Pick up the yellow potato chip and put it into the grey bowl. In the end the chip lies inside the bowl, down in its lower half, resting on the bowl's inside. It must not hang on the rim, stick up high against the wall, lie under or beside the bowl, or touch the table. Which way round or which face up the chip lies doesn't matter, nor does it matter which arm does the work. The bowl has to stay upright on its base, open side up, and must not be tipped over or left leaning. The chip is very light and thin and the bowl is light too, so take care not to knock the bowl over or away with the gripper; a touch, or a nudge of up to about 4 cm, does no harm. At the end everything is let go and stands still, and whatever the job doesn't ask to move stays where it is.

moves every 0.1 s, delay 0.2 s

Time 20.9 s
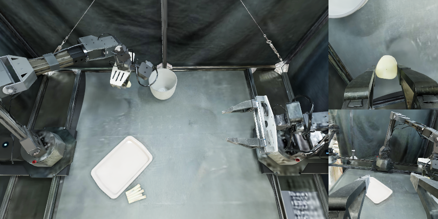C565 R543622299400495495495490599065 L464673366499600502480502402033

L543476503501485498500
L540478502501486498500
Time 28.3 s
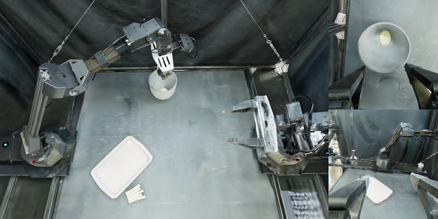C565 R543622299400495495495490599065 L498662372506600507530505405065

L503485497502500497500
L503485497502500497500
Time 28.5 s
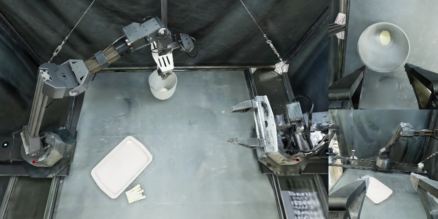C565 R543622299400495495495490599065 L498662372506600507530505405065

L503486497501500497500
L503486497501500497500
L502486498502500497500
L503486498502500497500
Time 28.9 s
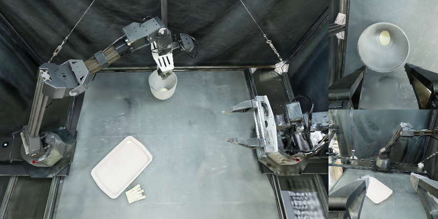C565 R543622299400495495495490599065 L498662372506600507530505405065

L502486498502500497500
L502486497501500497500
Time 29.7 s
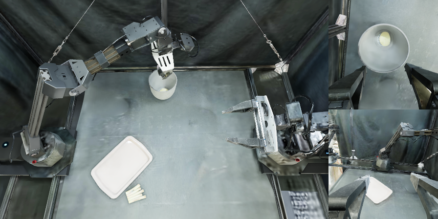C565 R543622299400495495495490599065 L499662372507599508530505405065

L501486497
L501486497
L501486496
L501486497
L501488497
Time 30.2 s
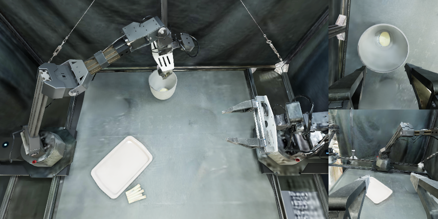C565 R543622299400495495495490599065 L499661372507599508529505405065

done
